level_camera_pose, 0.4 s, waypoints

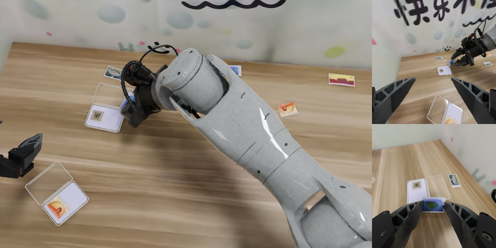R -119 759 409, -57 77 29, 45 0 89, 45. L -296 620 277, 28 60 75, 94 -1 -35, 79. Camera 801, 0 91 43, 100 0 0
R470690352443577529545500589045 L426655319528560575594499465079

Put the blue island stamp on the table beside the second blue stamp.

R485690363461577550579500562041
